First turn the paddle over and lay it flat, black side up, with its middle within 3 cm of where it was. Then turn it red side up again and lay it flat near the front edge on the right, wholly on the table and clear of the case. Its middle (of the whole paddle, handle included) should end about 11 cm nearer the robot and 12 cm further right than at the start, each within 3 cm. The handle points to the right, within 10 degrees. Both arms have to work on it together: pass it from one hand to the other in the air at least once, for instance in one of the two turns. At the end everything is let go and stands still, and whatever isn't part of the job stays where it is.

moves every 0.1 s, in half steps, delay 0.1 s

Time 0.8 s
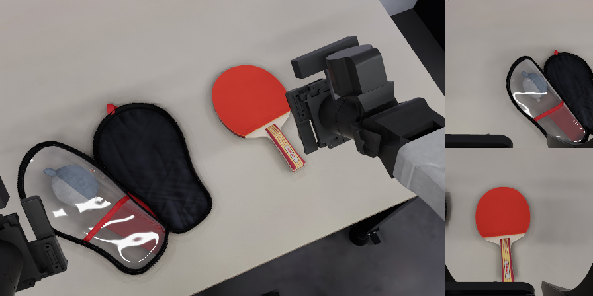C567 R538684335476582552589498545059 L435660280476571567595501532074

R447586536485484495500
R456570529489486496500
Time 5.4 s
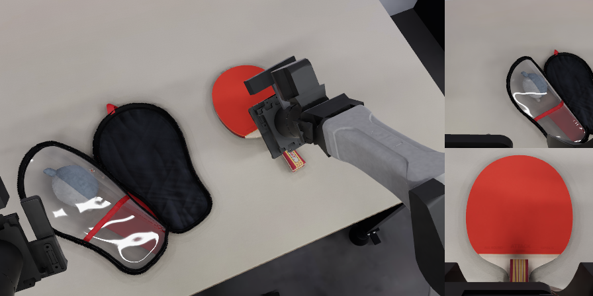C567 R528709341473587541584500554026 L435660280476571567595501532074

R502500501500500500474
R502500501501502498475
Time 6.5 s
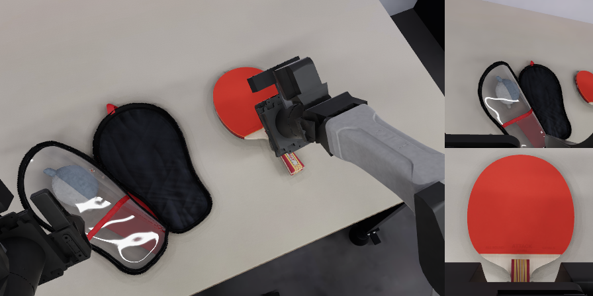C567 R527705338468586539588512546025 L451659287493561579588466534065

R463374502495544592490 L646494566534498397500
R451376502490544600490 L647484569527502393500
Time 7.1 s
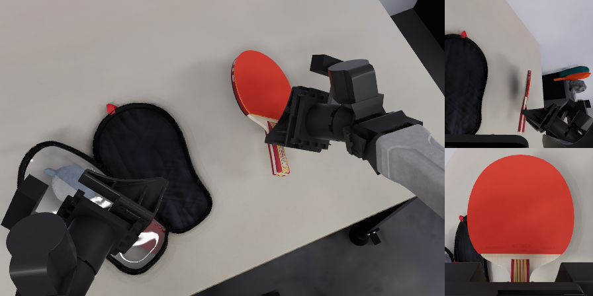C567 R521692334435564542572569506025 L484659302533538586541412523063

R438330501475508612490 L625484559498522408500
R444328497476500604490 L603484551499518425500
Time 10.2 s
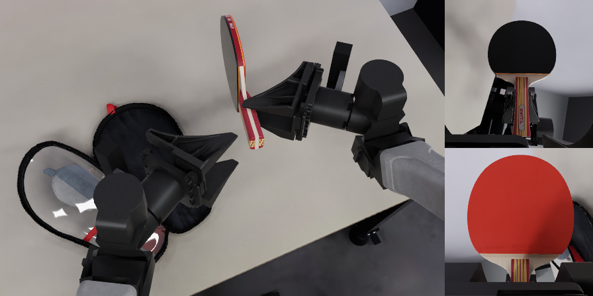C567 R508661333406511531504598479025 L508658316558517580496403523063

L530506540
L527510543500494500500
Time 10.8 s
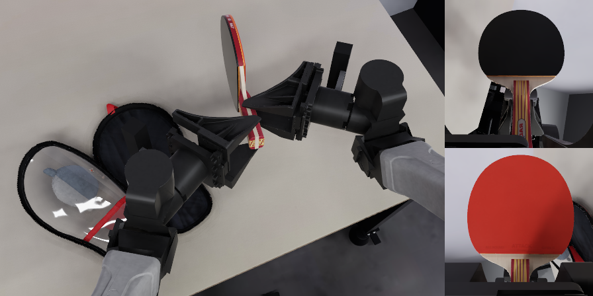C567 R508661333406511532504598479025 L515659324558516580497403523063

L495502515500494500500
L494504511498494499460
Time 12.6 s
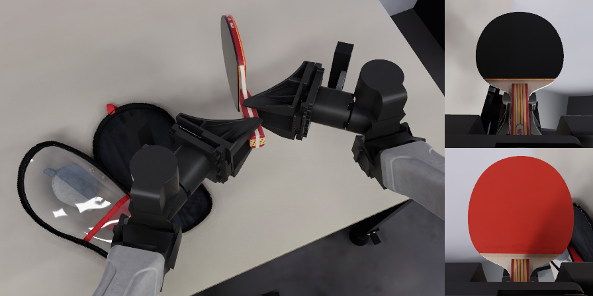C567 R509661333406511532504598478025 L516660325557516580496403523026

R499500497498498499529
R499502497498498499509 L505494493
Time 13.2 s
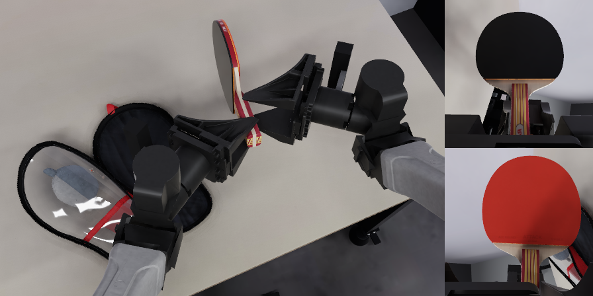C567 R509661333406511532504598479055 L515663327554520582496403526026

R544498490 L506478489504506499490
R581496493498508499504 L505480493506504500490
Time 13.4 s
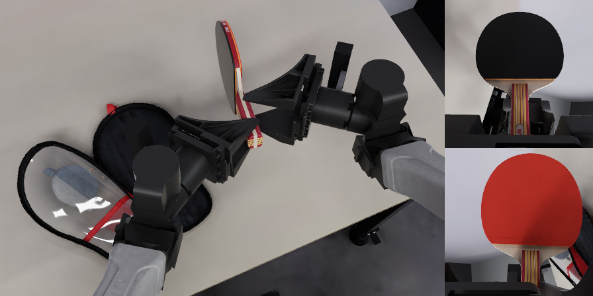C567 R510660332406511531504597478055 L515663326555519581496403526026

R611496499500514500500 L501482496
R624502514498522499500 L498496499506500513490
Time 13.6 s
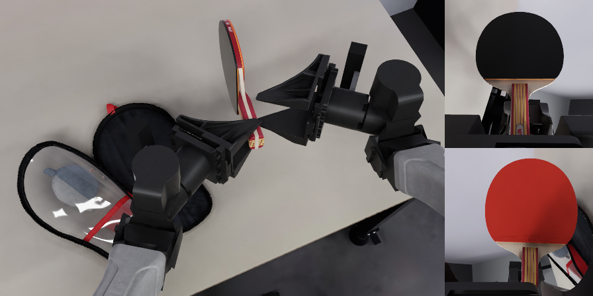C567 R519658332407510535503598479059 L516662326556519581496403525026

R627510524496526499500 L497508503508500526490
R623516531494528498500 L495528507509504546490
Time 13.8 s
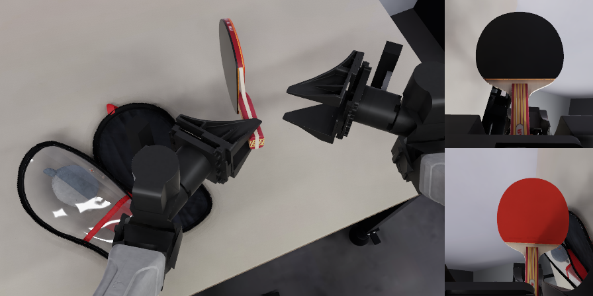C567 R530657335410509543501598480059 L515662325556519581499403523026

R620518532494528498500 L493544513510504561490
R599516526494524498500 L491560518513508579490
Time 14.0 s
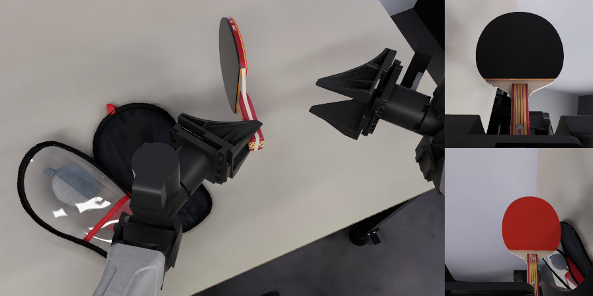C567 R543657339415510553499598480059 L515664326555524580515403519026

R580514520496520501500 L490576518512510591490
R543512509496510501500 L488592517511514601490
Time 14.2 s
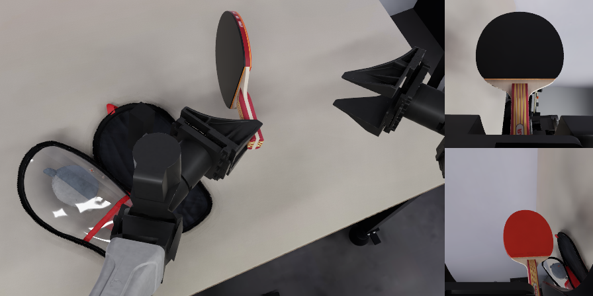C567 R548658341418510557498598479059 L515665327553528580530406514026

R519512500 L488608515508518605490
R505512498 L485626514503524607490
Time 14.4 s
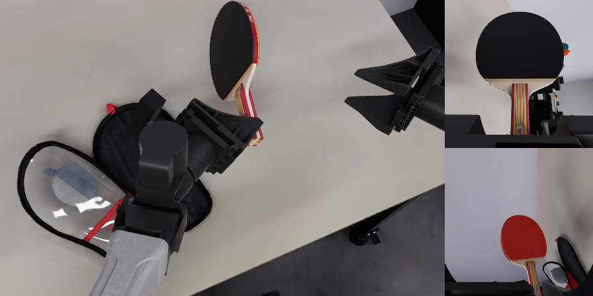C567 R550658341419510558497598479059 L515667329549536580555417503026

R503512499 L481640512496526609490
R503512499 L476648508491530609490
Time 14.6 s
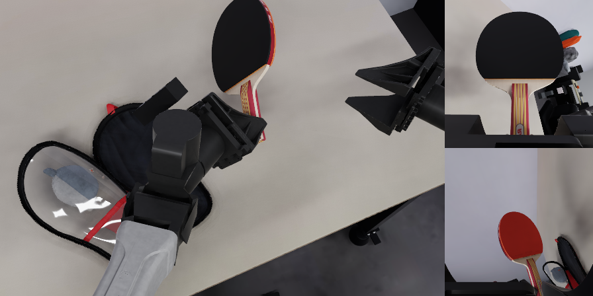C567 R550657341419510558497598479059 L516671330546542578569428498026

R503512499 L473644503491534609490
R503512499 L472636501491538605490
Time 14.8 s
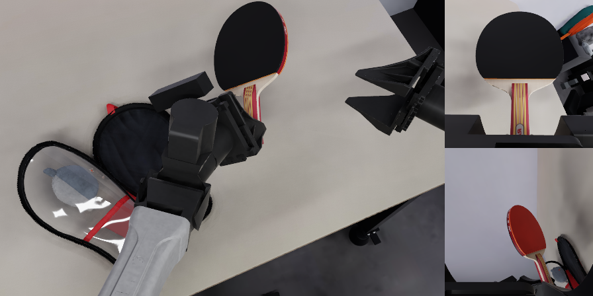C567 R550657341419510557497598479059 L515678331541552575584447491026

R503512499 L470628500490540600490
R503510499 L471626498488536587490
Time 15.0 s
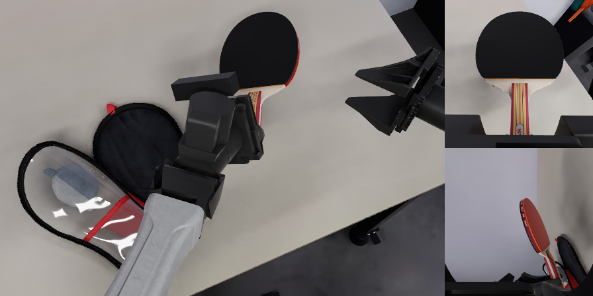C567 R550658341419510557497598479059 L515684332536560571592466481026

R502508501 L470624496488530576490
R502506501 L469622491488522557490
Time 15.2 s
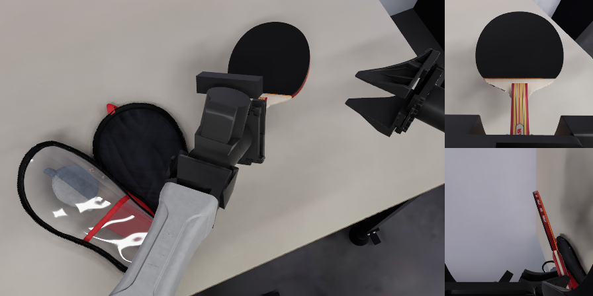C567 R550658341419510558497598479059 L514691332531567567595486471026

R501504503 L473618493488514545490
R501504503 L477604494489508530490
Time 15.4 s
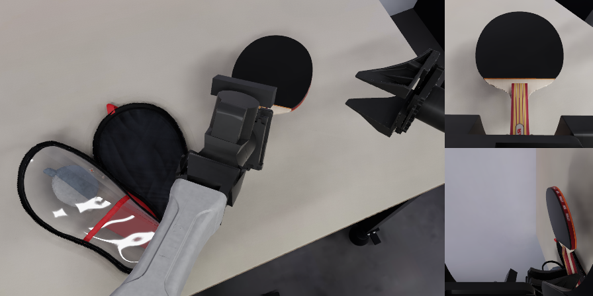C567 R551658341419510558497598478059 L513695332529570566594492467026

R499504502 L483598494491502520490
R499504502 L487586493493500514490
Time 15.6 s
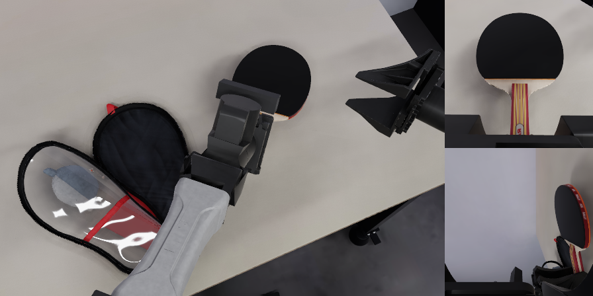C567 R551658341419511558497598478059 L512699332527572564594496466026

L489582494494498511490
L491576495495498509490
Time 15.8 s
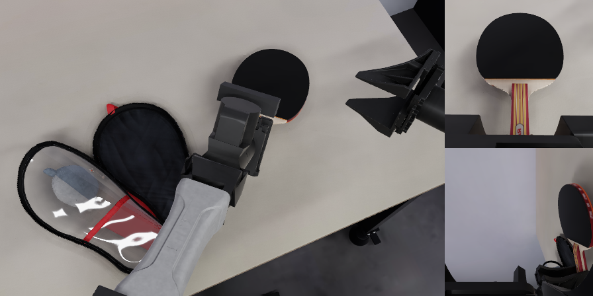C567 R551658341419511558497598478059 L512701332526572564594497465026

L493570495493498508490
L492566493493498508490
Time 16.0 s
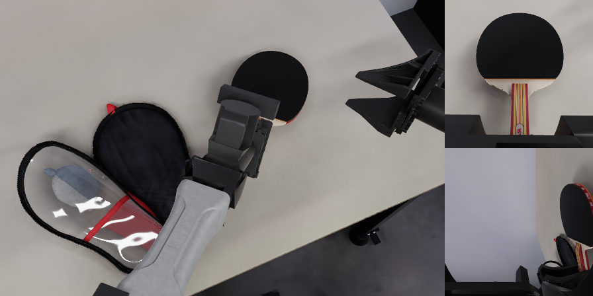C567 R551659341419511558497598478059 L512702332526572565594497465026

L492560493493498508490
L492558493493498508490
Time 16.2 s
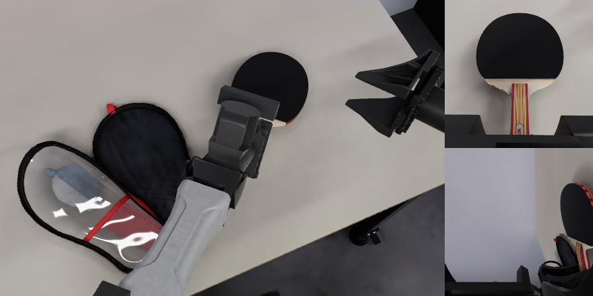C567 R551659341419511558497597478059 L512703332526572565594497465026

L493558491493498508490
L493558491491498507490
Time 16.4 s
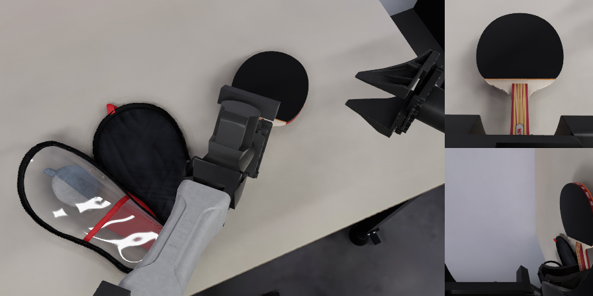C567 R551659341419511558497597478059 L512704333526572565594498465026

L491554488491498507490
L493540489492498506490
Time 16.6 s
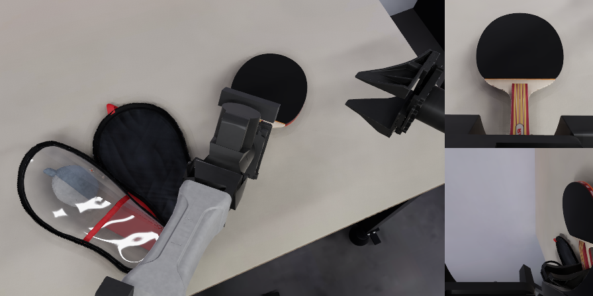C567 R551659341419511558497597478059 L512708332525573563594499465026

L496516494
hold
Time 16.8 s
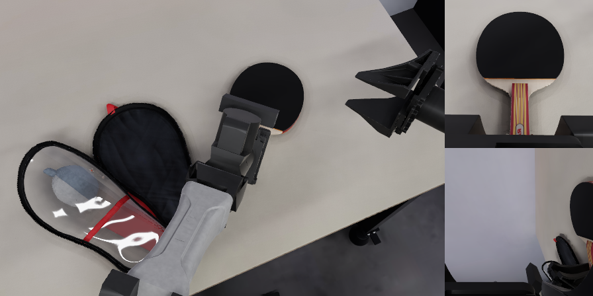C567 R551659341419511558497597478059 L511710331523574563594499466026

hold
hold
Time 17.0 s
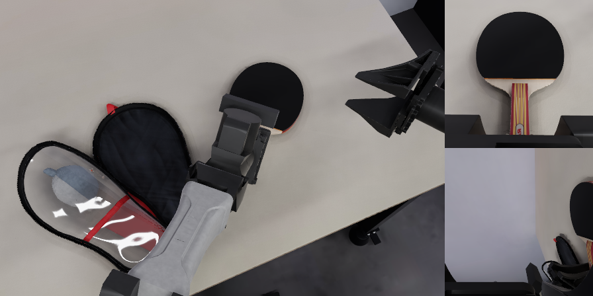C567 R551659341419511558497597478059 L511710331523574563594500466026

L499504497
L499508497
L499514497
L499518497
L499522497
L499526497
L499532497
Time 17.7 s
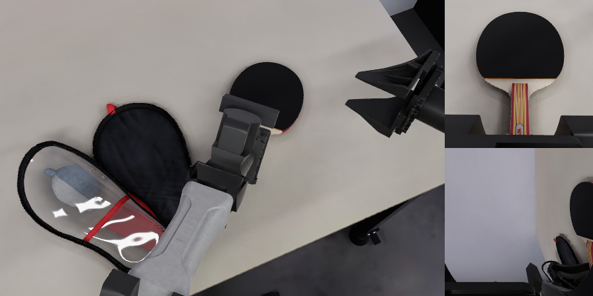C567 R551659341419511558497597478059 L511710331523574563594500466026

L500500500500500500490
hold
hold
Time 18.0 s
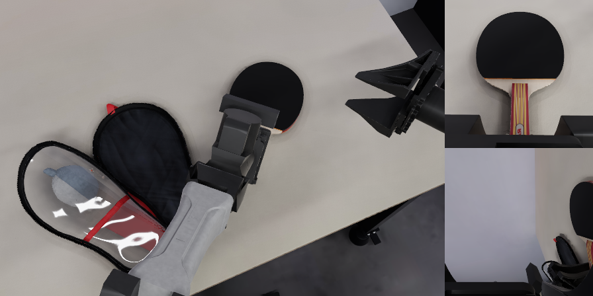C567 R551659341419511558497597478059 L511710331523574563594500466026

hold
L500502500500500500535
L500502500500500500535
L500502500500500500533
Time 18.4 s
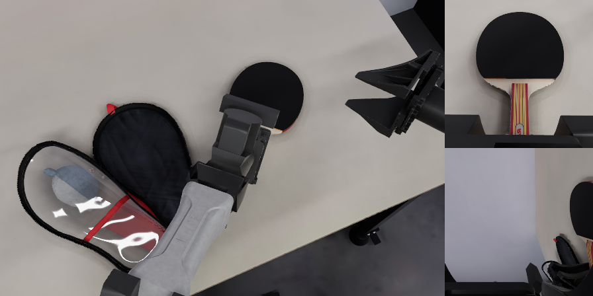C567 R551659341419511558497597478059 L512710332523573564594500466055

L499504497497500501513
L498506495
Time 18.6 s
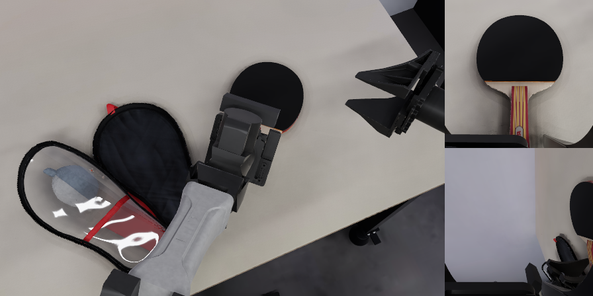C567 R551659341419511558497597478059 L512710332524573564594500466060

L498506495
L498506495
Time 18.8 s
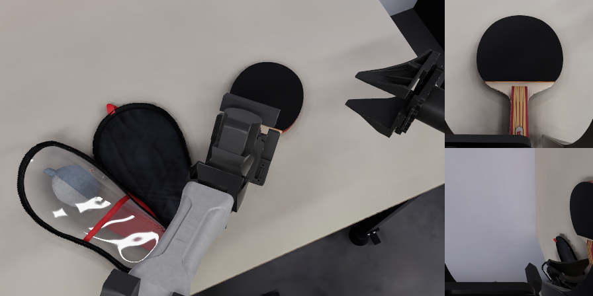C567 R551659341419511558497597478059 L512710332523573564594500466060

L498506495
L498504495
L498504495
L497504497
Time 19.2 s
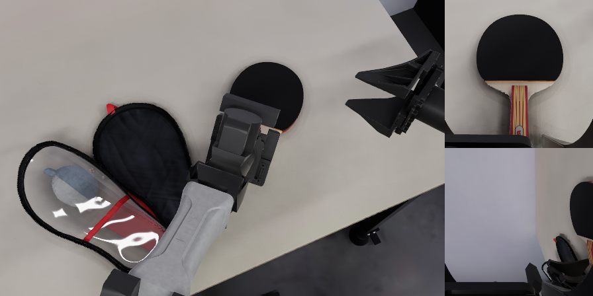C567 R551659341419511558497597478059 L511710332523574563594500466060

hold
hold
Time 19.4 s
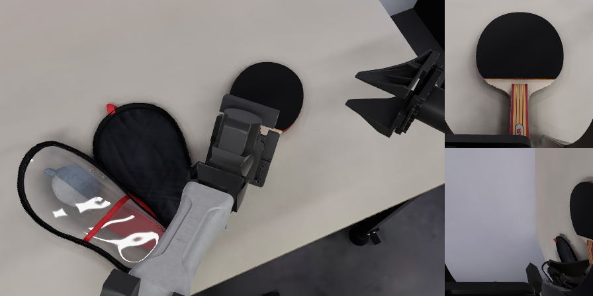C567 R551659341419511558497597478059 L511710331523574563594500466060

hold
hold
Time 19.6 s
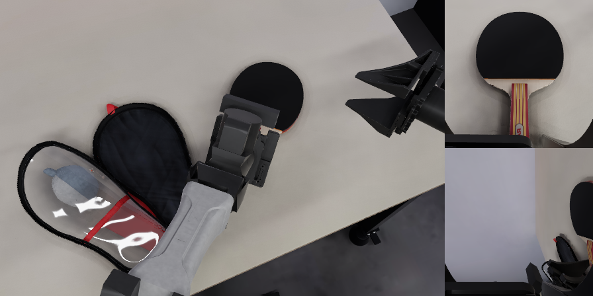C567 R551659341419511558497597478059 L511710331523574563594500466060

hold
L500500500500500500460
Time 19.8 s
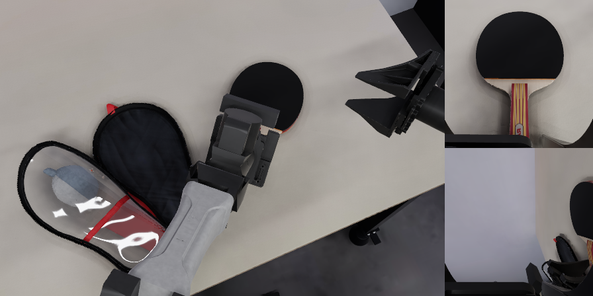C567 R551659341419511558497597478059 L511710331523574563594500466053

L502500501501500498460
L502500501501500498460
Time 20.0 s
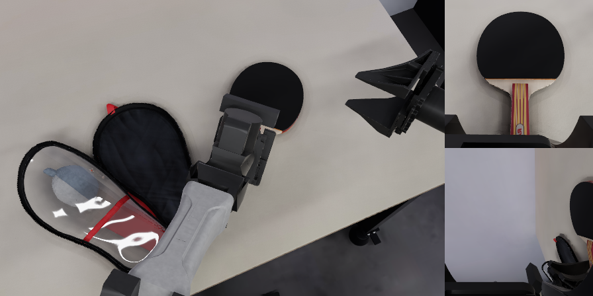C567 R551659341419511558497597478059 L511710331523574563594500466027

L502500501501500498474
L503500499501500498475
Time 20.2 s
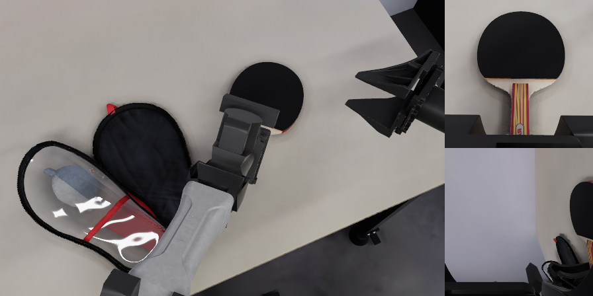C567 R551659341419511558497597478059 L511710331522574563594500466025

L503500499501500498475
L503500499501500498475
